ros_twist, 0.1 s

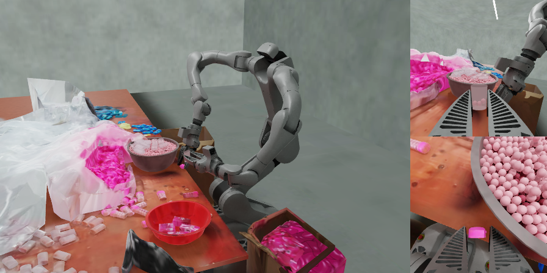R 449 -110 22, 40 14 -91, 35 -94 1, 50. L 470 68 151, 32 -95 -5, -94 -33 11, 33. Camera 983 1678 869, -33 -88 -34, -94 35 0

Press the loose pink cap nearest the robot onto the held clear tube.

right_twist: {linear: {x: 0.000, y: 0.000, z: 0.000}, angular: {x: 0.00, y: 0.00, z: 0.00}}
right_gripper: {position: 0.050}
left_twist: {linear: {x: 0.000, y: 0.000, z: 0.000}, angular: {x: 0.00, y: 0.00, z: 0.00}}
left_gripper: {position: 0.022}
